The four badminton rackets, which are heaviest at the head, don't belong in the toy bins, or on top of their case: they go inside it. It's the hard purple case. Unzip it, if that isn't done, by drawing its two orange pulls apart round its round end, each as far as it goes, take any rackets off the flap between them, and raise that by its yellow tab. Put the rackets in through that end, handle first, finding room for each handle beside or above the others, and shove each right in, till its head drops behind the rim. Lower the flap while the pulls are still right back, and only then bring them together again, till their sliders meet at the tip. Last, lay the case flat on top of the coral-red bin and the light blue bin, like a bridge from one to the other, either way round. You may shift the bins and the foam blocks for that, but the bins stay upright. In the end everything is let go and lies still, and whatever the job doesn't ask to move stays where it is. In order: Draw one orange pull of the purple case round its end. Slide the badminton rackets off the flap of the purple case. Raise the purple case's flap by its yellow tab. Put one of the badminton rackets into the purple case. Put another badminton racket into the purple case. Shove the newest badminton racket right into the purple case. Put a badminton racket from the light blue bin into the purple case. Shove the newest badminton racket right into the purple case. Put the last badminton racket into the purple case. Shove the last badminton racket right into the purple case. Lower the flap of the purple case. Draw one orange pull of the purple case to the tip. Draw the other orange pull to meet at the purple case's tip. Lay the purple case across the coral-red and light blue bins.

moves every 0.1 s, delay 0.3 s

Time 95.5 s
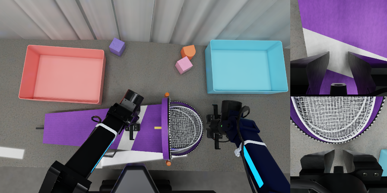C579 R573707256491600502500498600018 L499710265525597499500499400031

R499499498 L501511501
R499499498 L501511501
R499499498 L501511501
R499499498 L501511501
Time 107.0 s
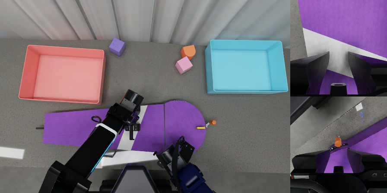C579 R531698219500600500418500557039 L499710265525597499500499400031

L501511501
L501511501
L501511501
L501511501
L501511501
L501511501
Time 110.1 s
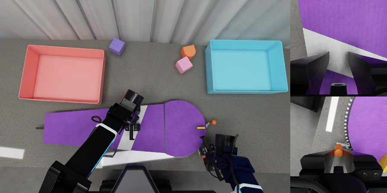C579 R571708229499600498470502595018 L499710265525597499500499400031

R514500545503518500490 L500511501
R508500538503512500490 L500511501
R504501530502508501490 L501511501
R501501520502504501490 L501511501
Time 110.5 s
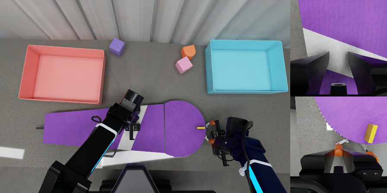C579 R579708242501600499490501599018 L499710265525597499500499400031

R500501513 L501511501
R498501506502500501522 L500511498
R498500503502500501522 L499511498
R497490499502500501518 L499511498
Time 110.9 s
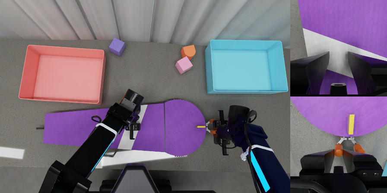C579 R581708250502600498499502600018 L499710265525597500500500400031

R497480492 L499511498
R497475491 L499511498
R496475492 L499511499
R497485495 L499511499
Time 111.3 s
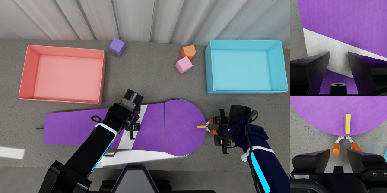C579 R581706252502600502499498600039 L499710265525597500500500400031

R497495497 L499511498
R497500497 L499511498
R497500498 L499511498
R497500499 L499511498
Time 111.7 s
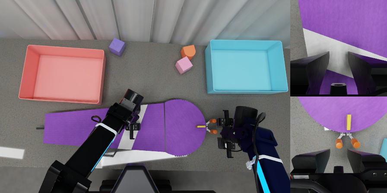C579 R581698250502600502499498600039 L499710265525597500500500400031

R498500499 L499511498
L499511498
L499511498
L499511498
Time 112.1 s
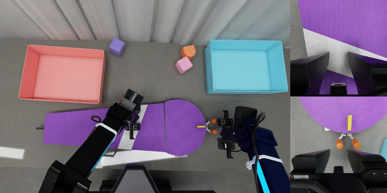C579 R580698249501600501499499600039 L499710265525597500500500400031

L499511498
R498501500501496498518 L499504498
R497500500503491497518 L499496498
R495500500506480493510 L492483497
R495500502509472489500 L486470496
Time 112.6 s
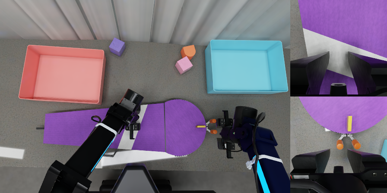C579 R580698249501600501499499600043 L499710265525597500500500400031

R493500503511466487500 L468470497501501502500
R494500505513464486500 L453480496501501504500
R494499506513463486500 L435493493500501506500
R493499507513463486500 L428498492500502506500
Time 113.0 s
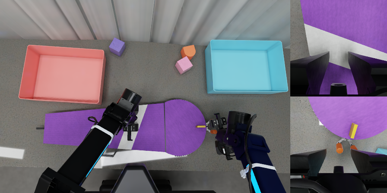C579 R577699248506599510473493596057 L495703264524597500500500400031

R492498507514463486500 L425500493500502505500
R492498507514462486500 L426500493501503505500
R492497508514462486500 L427500492501503505500
R489496509514462486500 L426499493501503506500
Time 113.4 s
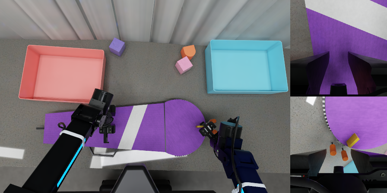C579 R573700248512594531428487568057 L467700262517599499503499400031

R488496508514463487500 L426499493501504506500
R488496508514464488500 L426499493501504506500
R492495508512472491500 L426500492501504506500
R494495507509480493500 L426500492501504506500
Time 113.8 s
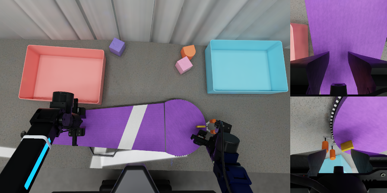C579 R570700249508588547406492532057 L441701259512599499504499400031

R497495506506489496500 L429500494500504506500
R498496504504495499500 L433500494500504505500
R499496504503498500500 L453500496500504504500
R499497504503499500500 L469500497500503503500
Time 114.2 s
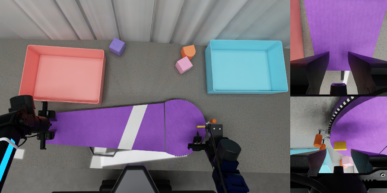C579 R567700250500582557400500500057 L409701256504600500504499400031

R499497503 L488499499500503501500
R499497503 L497499501
R499497502
R499498502
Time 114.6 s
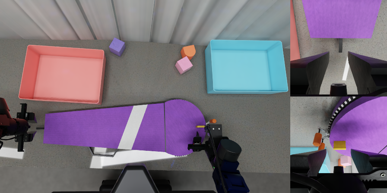C579 R567700250500581558400501499057 L395702255500600499502499400031

hold
hold
hold
hold
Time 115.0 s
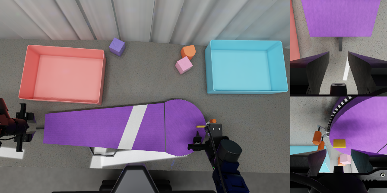C579 R567699251499580560400501498057 L395701254501600499501499400032

R500503502 L500503501
R500505503 L500507501
R500511508 L500518501
R500516512 L500526500
